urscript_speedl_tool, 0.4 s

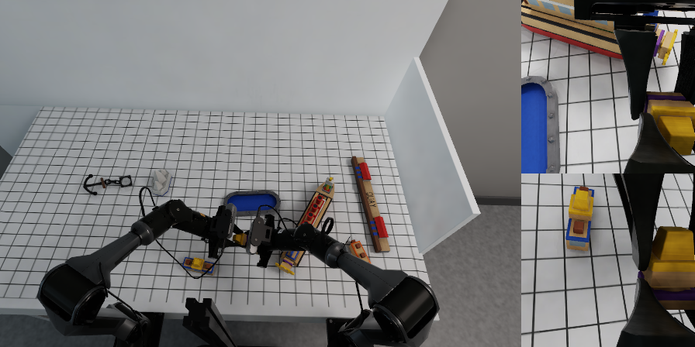R -23 863 324, -71 68 20, 16 -11 98, 31. L -51 846 326, 71 71 -1, -14 12 -98, 31. Camera 988, 1 84 54, 100 -2 0

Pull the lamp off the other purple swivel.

speedl(in_tool([-0.061, -0.007, 0.013, 0.02, -0.13, 0.04]), a=5) # right
rq_move(207) # right
speedl(in_tool([0.015, -0.019, -0.025, 0.10, 0.03, 0.04]), a=5) # left
rq_move(208) # left
